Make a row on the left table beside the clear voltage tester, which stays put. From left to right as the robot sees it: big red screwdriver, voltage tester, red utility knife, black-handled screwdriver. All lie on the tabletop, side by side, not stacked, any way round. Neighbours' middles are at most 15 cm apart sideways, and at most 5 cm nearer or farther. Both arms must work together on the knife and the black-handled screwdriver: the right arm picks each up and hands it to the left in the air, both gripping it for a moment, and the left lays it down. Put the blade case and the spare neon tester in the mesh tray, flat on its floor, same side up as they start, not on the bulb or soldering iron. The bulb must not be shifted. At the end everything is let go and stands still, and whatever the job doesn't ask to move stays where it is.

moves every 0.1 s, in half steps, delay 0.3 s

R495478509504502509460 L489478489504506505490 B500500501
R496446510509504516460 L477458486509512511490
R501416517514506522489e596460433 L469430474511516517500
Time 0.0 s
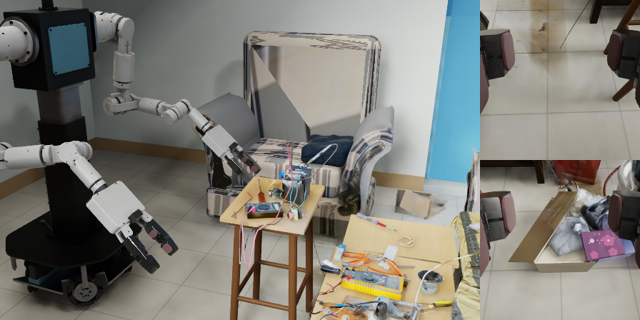C520 R435706601567568471460500408101e286645655 L511715800570565471460502408102e362648871 E500539

R496402521514508529481e624438419 L463416468513520521500
R500386515513508531500 L464404461514524518500
R498386520516510532500 L464404461516524517500
R503392523516508528500e637392459 L460404456515522520500
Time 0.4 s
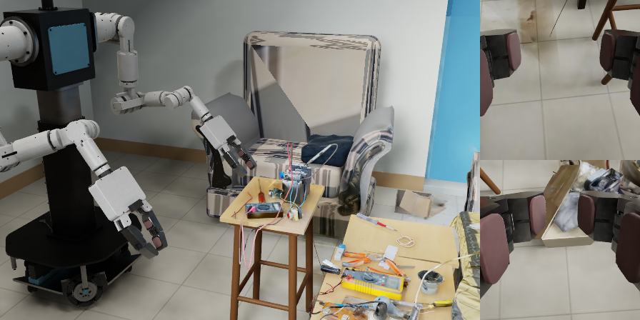C520 R429697607549584476455501411041e301638649 L502703793557576469450502414091e372646866 E500539

R504404520515508524500e612388461 L449408441509518522500
R500426504509506520500 L453410450514522518500
R504440505505504513500 L451416456518522516500
R509462501 L447418451517524515500
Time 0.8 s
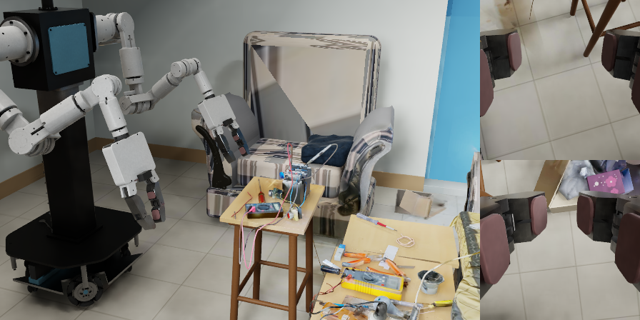C520 R426678614526595486449501414044e328620641 L492684786540586470435503424092e388639845 E500539

R508484494 L444422450517524515500
R506492493 L440426449518524512500
R506492493e498492484 L437428448518524512500e556420446
R506492493e497492482 L433434448518524512500e549418451
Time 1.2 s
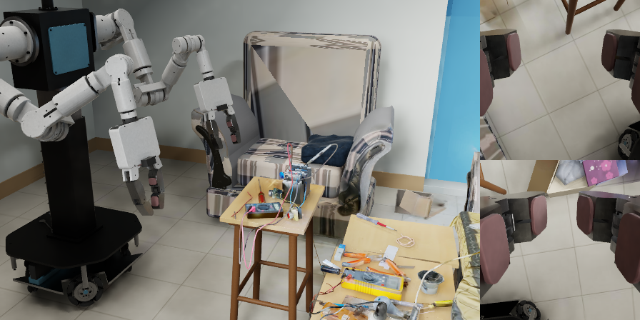C520 R427671614520597487448500415043e338609638 L479667775524594476423503437092e405624831 E500539

R501496491 L435436454519524509500
L431438449519524509500
L427440446519524509500
L431444449518522507500e520414455
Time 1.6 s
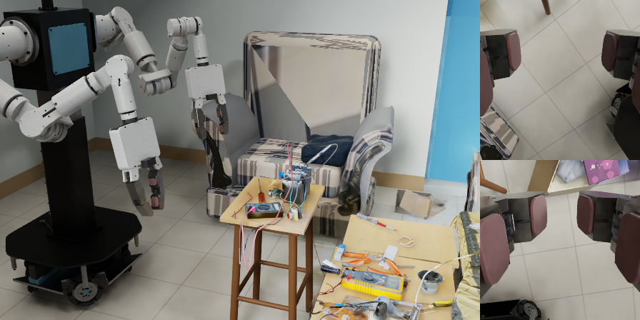C520 R427671614520597488447500415043e337609637 L464653764512598485412504452092e414607818 E500539

L435450454518520507500e522412465
L455462471515516505500
L467470477510512504500
Re497494488 L485486491505506502500e508470494
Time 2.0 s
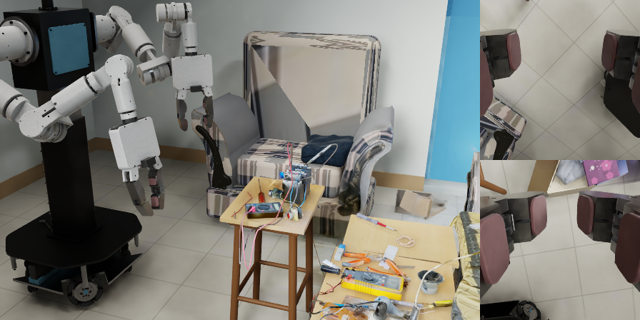C520 R426671614520597488447500415043e337609637 L448642753504600498405503468092e417591806 E500539

Re498494490 Le513488510
L506502508
L502504506
L502504504
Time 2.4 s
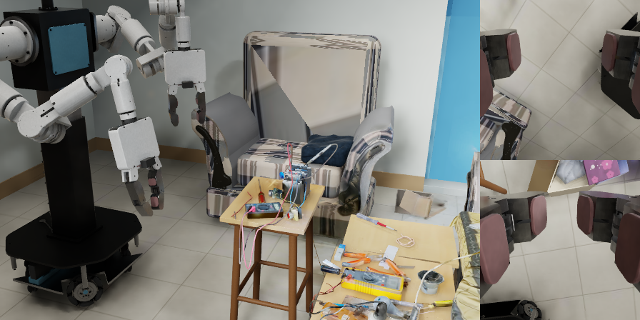C520 R426671614520597487447500415042e336609636 L444638749503600501404503474092e418582802 E500539

L502502506
L502502504
hold
hold
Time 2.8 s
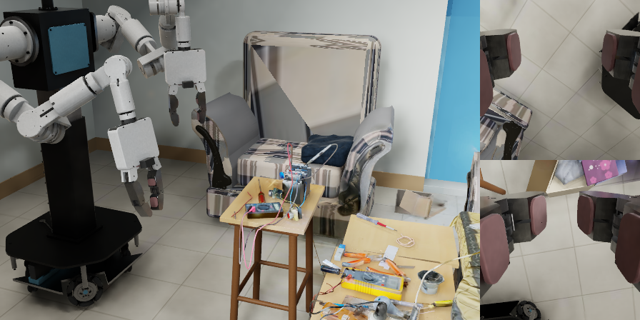C520 R426671614520597487447500415041e336609636 L444638749503600501404503474092e418582803 E500539

hold
hold
R502514499e502512499 L500514500e500514500
R500528500e502526499 L500528500e500528500
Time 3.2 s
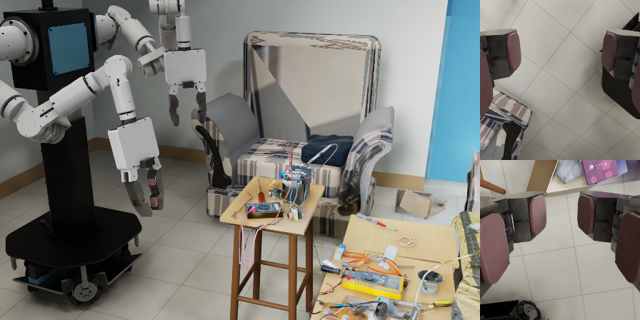C520 R426671614520597488447500415042e336609636 L444638749503600501404503474092e418583803 E500539

R498534501e504536498 L498536501e502536499
R500538500e504540498 L500538500e502538499
R500534500e507540495 L500534500e503538497
R500536500e507544495 L500536500e503540497
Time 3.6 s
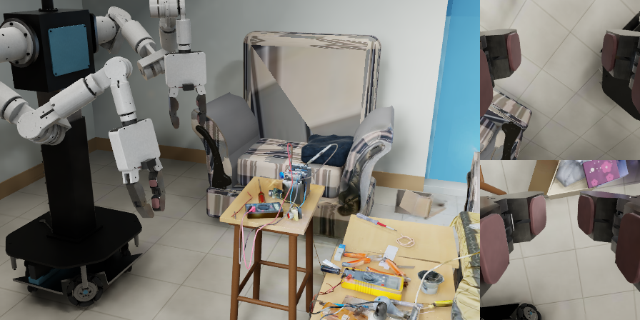C520 R427674614521597487447500415041e336612636 L444642749502600502404503473092e418586803 E500539

R500536500e505542496 L500536500e504538498
R500536500e504538498 L500536500e502536499
R500536500500500500505e502536499 L502536499e500536500
R500536500e504536498 L500534500e501534497
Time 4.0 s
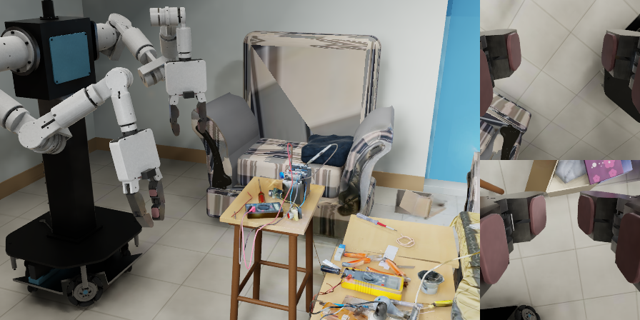C520 R426682614520597488447500415040e336619636 L444649749503600502404503474092e418594803 E500539

R499538498e504540498 L500536500e501538497
R498536501e505542496 L498536501e503538497
R500538500e505544496 L499538498e504540498
R500524500e506528498 L502524499e504526498
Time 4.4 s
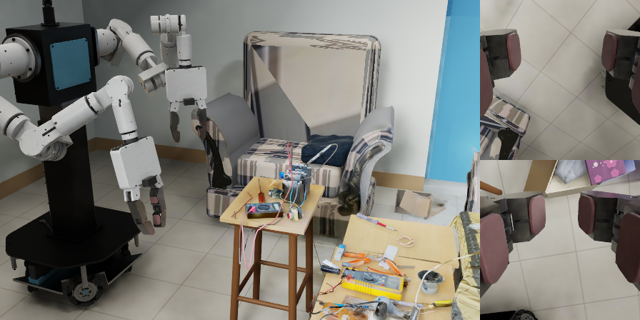C520 R427688613521597487447500415041e336626636 L444656749502600502404503473092e418600803 E500539

R500512500e504514498 L500512500e502512499
R500506500e502506499 L500506500e500506500
R500506500e504506498 L500506500e501506497
R500506500e504508498 L500506500e501506497
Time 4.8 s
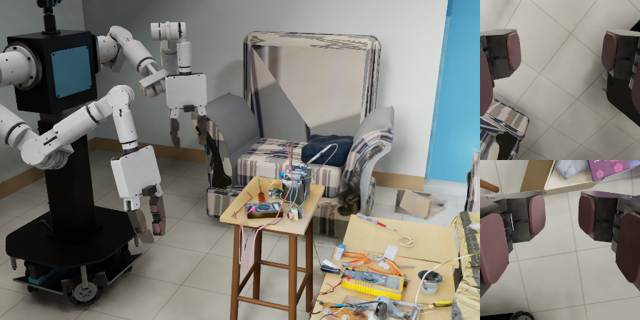C520 R426694614520597488447500415040e336631636 L444661749502600502404503474092e418605803 E500539

R500506500e503508497 L500506500e501506497
R500506500e505510496 L500506500e504508498
R500506500e505512496 L500506500e504508498
R500506500e506512498 L500506500e503508497
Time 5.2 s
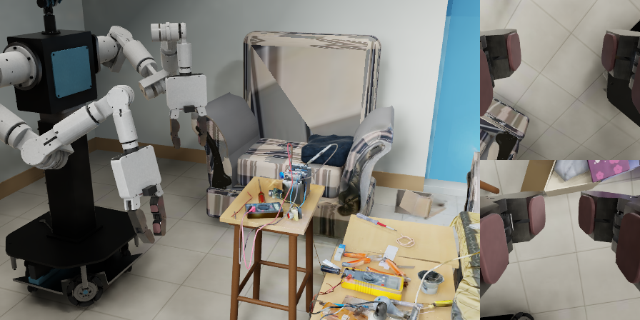C520 R427694613520597487447500415041e336632636 L444662749503600502404503473092e418606803 E500539

R499508498e504510498 L502506499e501508497
R500506500e502506499 L500504500e499504498
R500506500e502506499 L500506500e500506500
R500506500e502506499 L499506498e502506499
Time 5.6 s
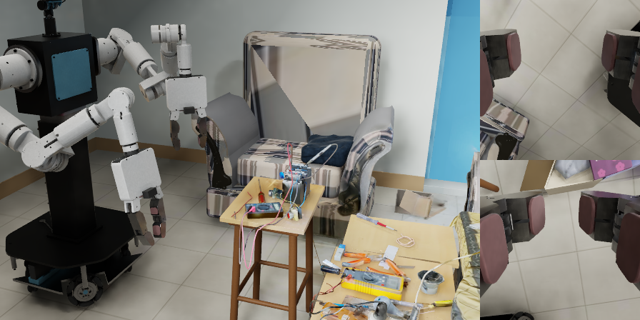C520 R426696614520597488447500415041e336633636 L444663749502600502404503474092e418608803 E500539

R500506500e504508498 L499506498e502506499
R500506500e504508498 L500506500e502508499
R500506500e503510497 L500508500e502508499
R500506500e505510496 L500506500e502508499
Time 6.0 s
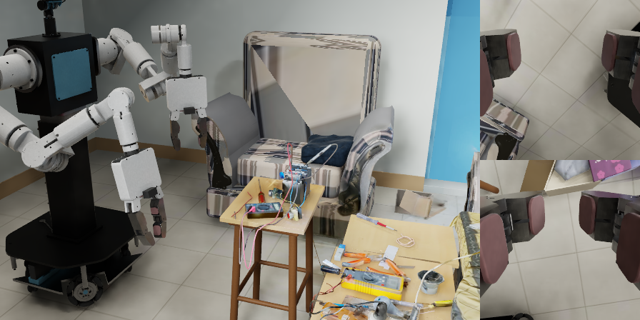C520 R427696614520597487447500415041e336633636 L444664749503600502404503473092e418608803 E500539

R500504500e505510496 Le503506497
Re505508496 Le503506497
Re505508496 Le504504498
Re505508496 Le504504498
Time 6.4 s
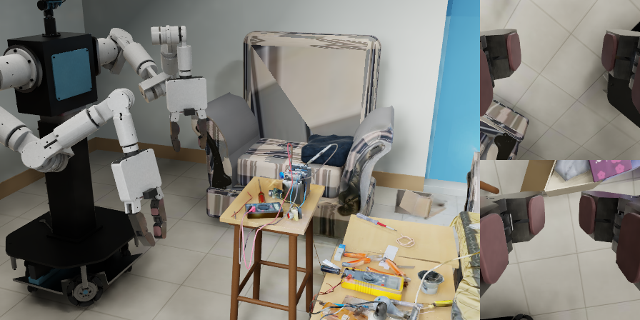C520 R427697614521597487447500415041e336634636 L444665749502600502404503473092e418609803 E500539

Re505508496 Le503504497
Re505508496
Re505508496
Re505508496
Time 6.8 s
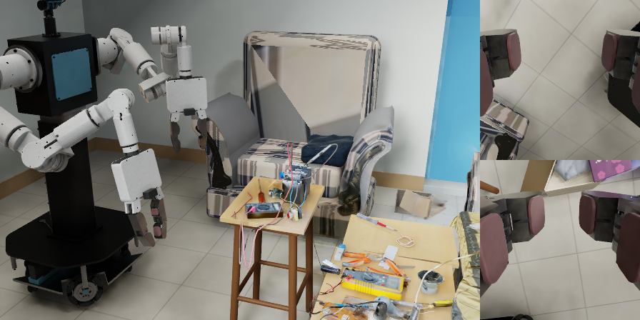C520 R427697614521597487447500415042e336634636 L444665749503600502404503473092e418609803 E500539

Re505508496
Re505508496
Re505508496
Re505508496
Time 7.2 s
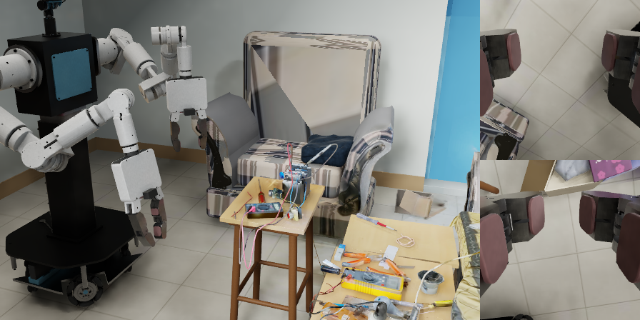C520 R427697614521597487447500415042e336634636 L444665749503600502404503473092e418609803 E500539

Re505508496
Re505508496
Re505508496
R500502500500500500505e506510498
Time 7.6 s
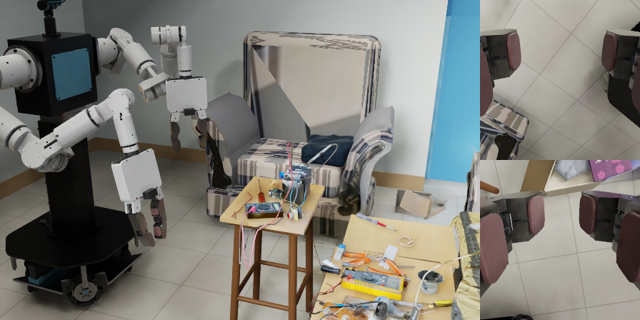C520 R427697614521597487447500415043e336634636 L444665749503600502404503473092e418609803 E500539

Re506508498
Re505508496
Re505508496
Re505508496
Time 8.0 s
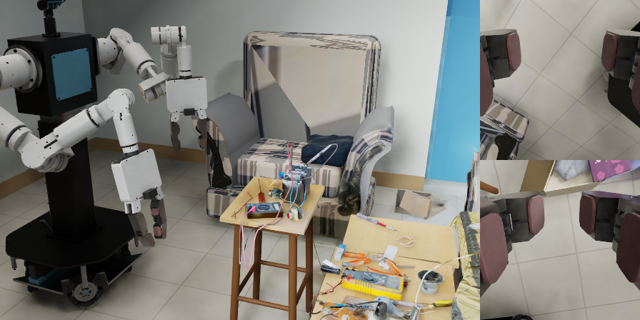C520 R427697613521597487447500415044e336634636 L444665749503600502404503473092e418609803 E500539

Re505508496
Re505508496
Re505508496
Re505508496
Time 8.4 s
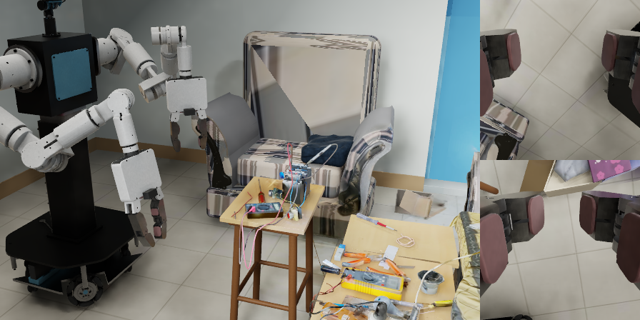C520 R427697613521597487447500415044e336634636 L444665749503600502404503473092e418609803 E500539

Re505508496
Re505508496
Re505508496
Re505508496
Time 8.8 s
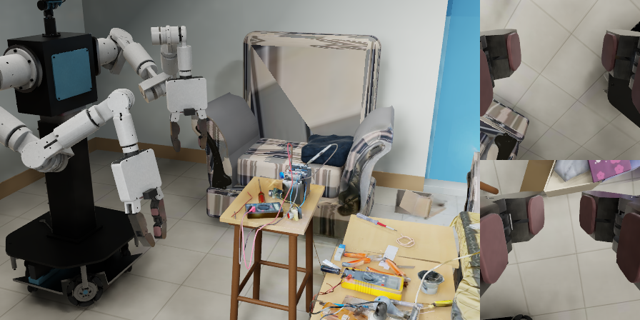C520 R427697613521597487447500415044e336634636 L444665749503600502404503473092e418609803 E500539

Re505508496
Re505508496
B505500498
B510501495
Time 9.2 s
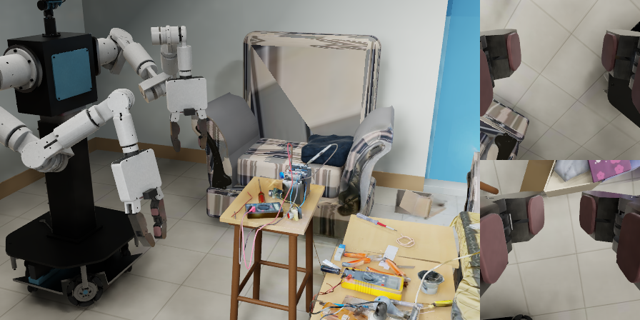C520 R427697613521597487447500415044e336634636 L444665749503600502404503473092e418609803 E500539

B515501493
B518502491
B520502491
B520503490
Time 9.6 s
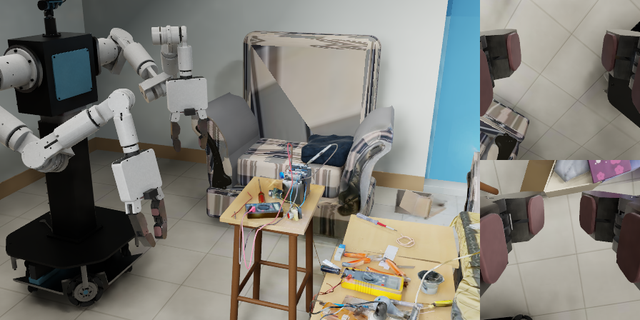C520 R428697613521597487447500415045e337634635 L445665748503600502404503474092e420609802 E500539

B520503489
B520503489
B519503489
B519503489
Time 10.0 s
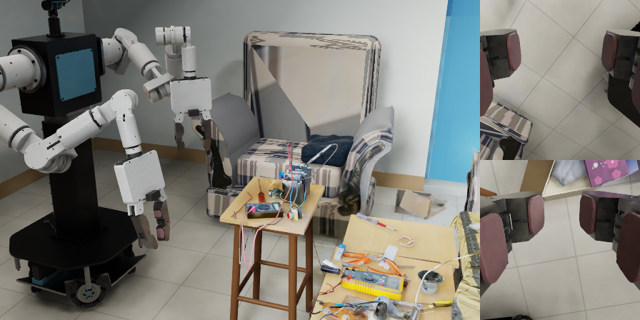C520 R430697609520597487446500416045e339634633 L450665745503600502403503475092e425609799 E500539

B519503489
B519503489
B520503489
B520503489
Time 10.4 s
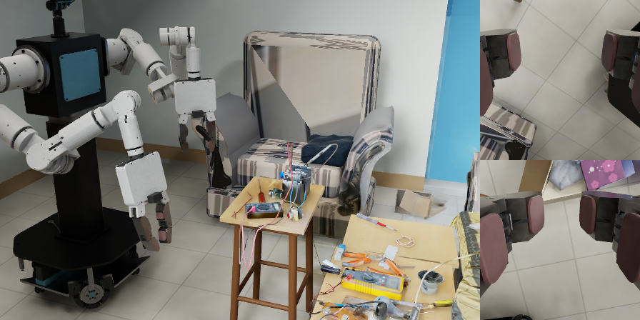C520 R432697605520597486444500417045e342634631 L454665740503600502403503477092e430609795 E500539

B520503489
B519503489
B519503489
B519503489
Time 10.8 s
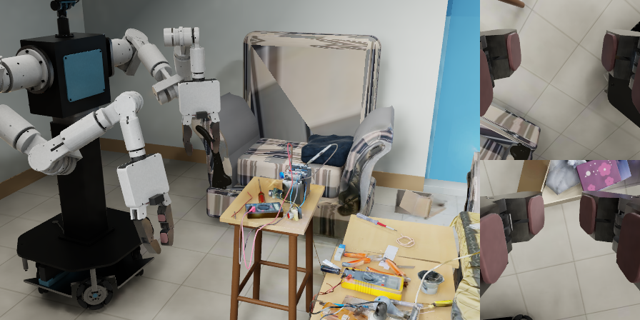C520 R434697602520597486442500418046e344634629 L458665736503600502402503479092e435609791 E500539

B519503489
B520503490
B520503489
B520503489
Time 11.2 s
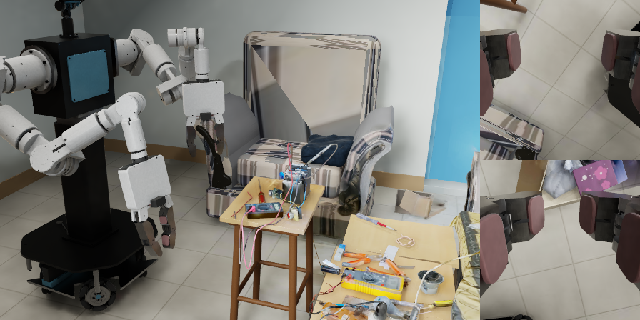C520 R435697598520597486441500419045e346634627 L463665732503600502402503481092e440609788 E500539

B519503489
B519503489
B519503489
B519503489
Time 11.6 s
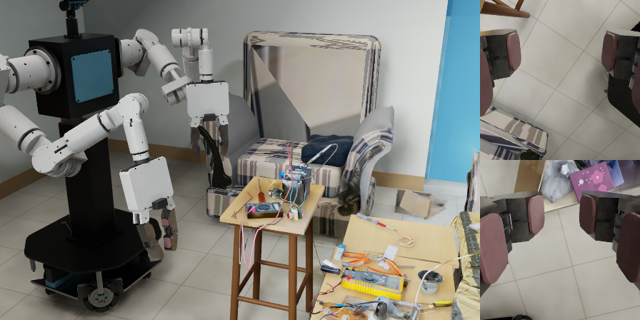C520 R437697594519597485439500420046e348634625 L467665728503600501402503482092e446609784 E500539

B519503489
B520503489
B520502489
B520502489
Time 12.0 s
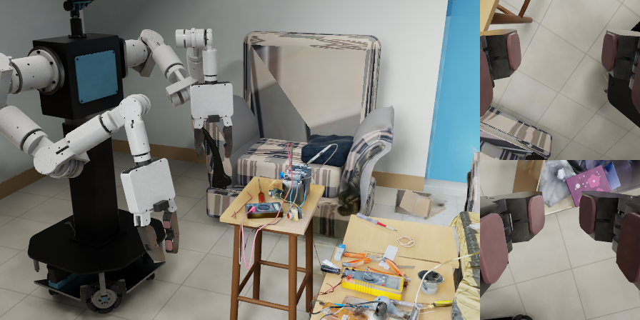C520 R439697590519597485438500422046e350634623 L471665723503600501401503484092e451609780 E500539

B520502490
B519502490
B519502489
B519502489
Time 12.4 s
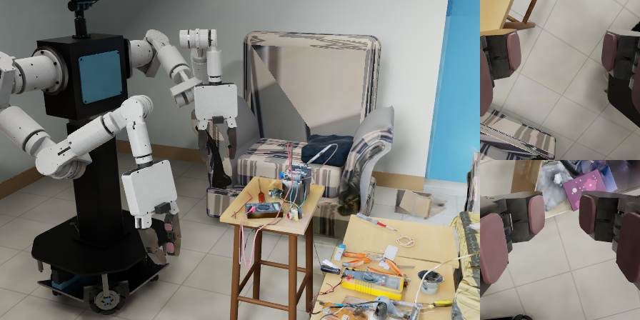C520 R440697586519597485436500423046e352634621 L475665719503600501401503486092e456609776 E500539

B519502489
B520502489
B520501489
B520501489
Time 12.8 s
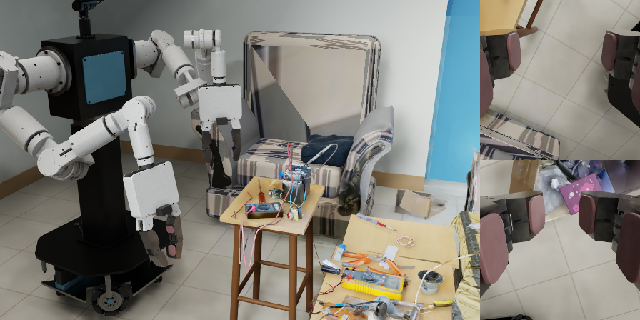C520 R442697583518597484435500424046e355634619 L479665715503600501401503488092e461609772 E500539

B520501489
B519501489
B519501489
B519501489
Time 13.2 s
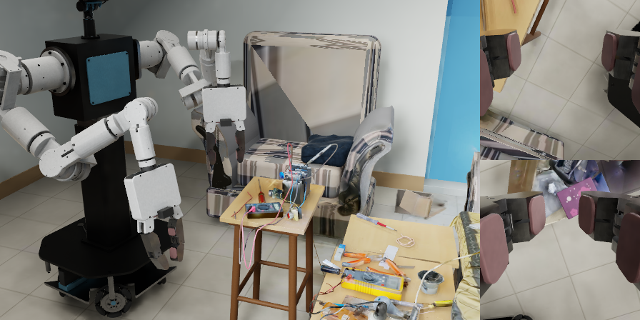C520 R443697579518597484434500425046e357634616 L483665710503600501401503490092e466609768 E500539

B520501489
B520501490
B520501489
B520501489
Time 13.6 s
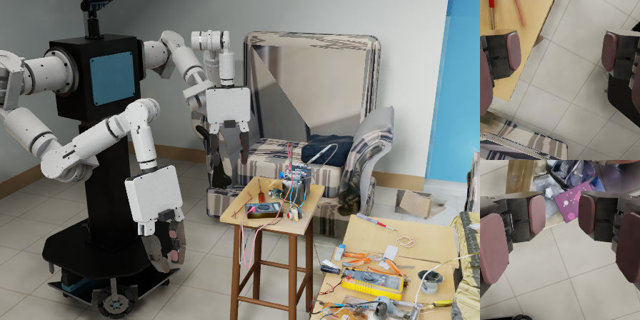C520 R444697575518597484432500426046e359634614 L486665705503600501400503492092e470609763 E500539

B520501489
B520501489
B520501489
B520501489
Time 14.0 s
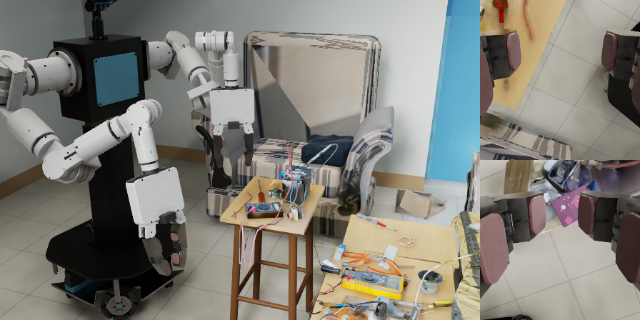C520 R445697571518597483431500428046e361634612 L490665701503600501400503494092e475609759 E500539

B519500489
B519500489
B519500489
B520501490
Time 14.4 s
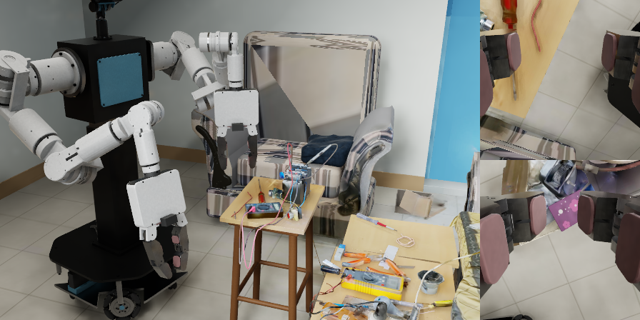C520 R447697567517597483430500429046e362634609 L493665696503600501400503495092e480609754 E500539

B520501490
B520501489
B520501489
B520501489
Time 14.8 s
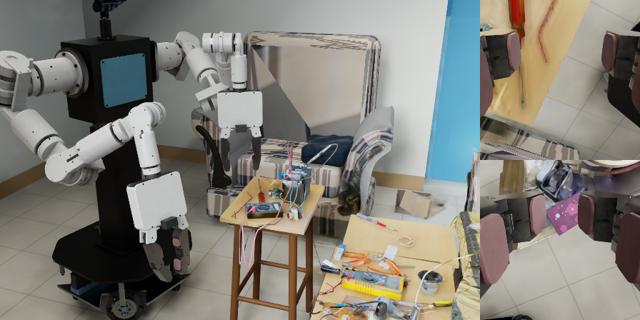C520 R447697563517597483428500430046e364634607 L497665691503600501400503497092e484609749 E500539

B520501489
B520501489
B520501489
B520501489
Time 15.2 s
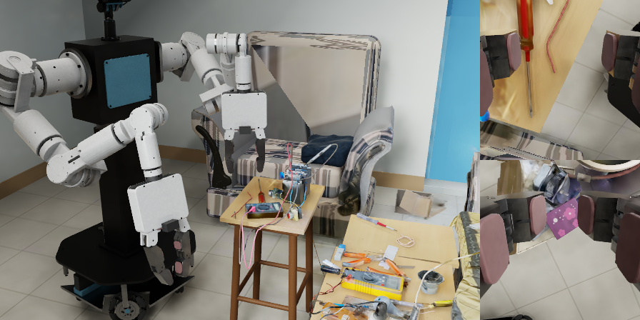C520 R449697559517597482427500432046e366634604 L500665686503600501400503499092e489609745 E500539

B515500492
B510500495
hold
hold
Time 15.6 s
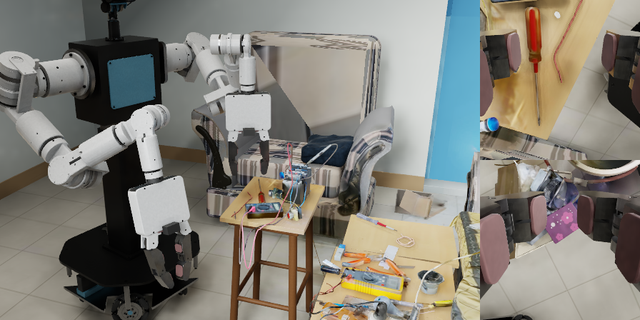C520 R449697555516597482426500433045e368634602 L503665681503600501400503501092e493609741 E500539

hold
hold
hold
hold
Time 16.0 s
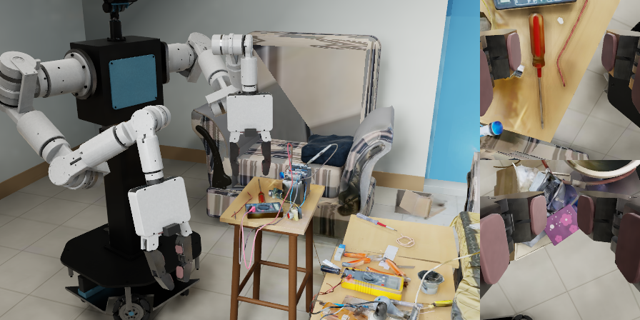C520 R450697554516597482425500433045e368634601 L504665680503600501400503501092e494609739 E500539

hold
hold
hold
hold
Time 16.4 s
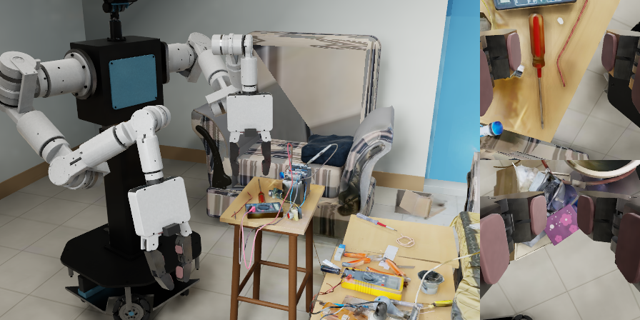C520 R450697554516597482425500433045e368634601 L504665680503600501400503501092e494609739 E500539

hold
hold
hold
hold
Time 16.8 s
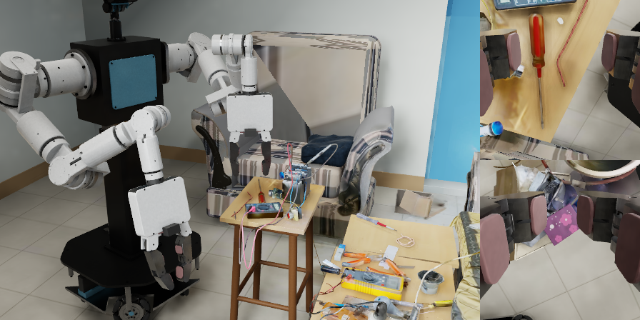C520 R450697554516597482425500433044e368634601 L504665680503600501400503501092e494609739 E500539

hold
hold
hold
hold
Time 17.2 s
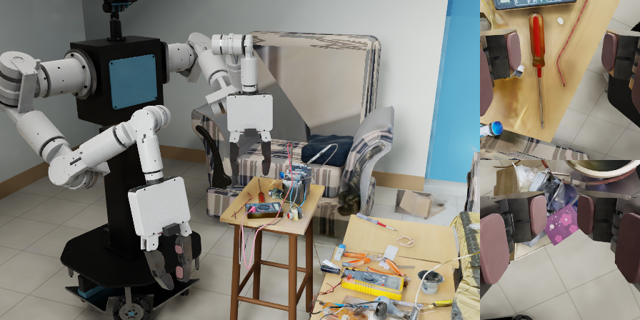C520 R450697554516597482425500433044e368634601 L504665680503600501400503501092e494609739 E500539

hold
hold
hold
hold
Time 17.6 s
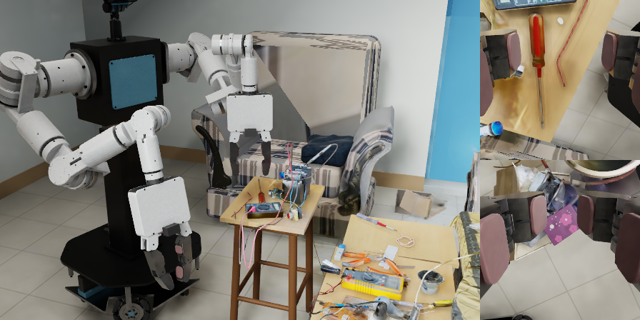C520 R450697554516597482425500433044e368634601 L504665680503600501400503501092e494609739 E500539

hold
hold
hold
hold
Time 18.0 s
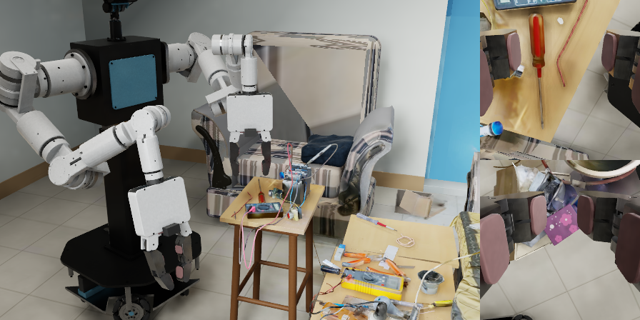C520 R450697554516597482425500433043e368634601 L504665680503600501400503501092e494609739 E500539

hold
hold
hold
hold
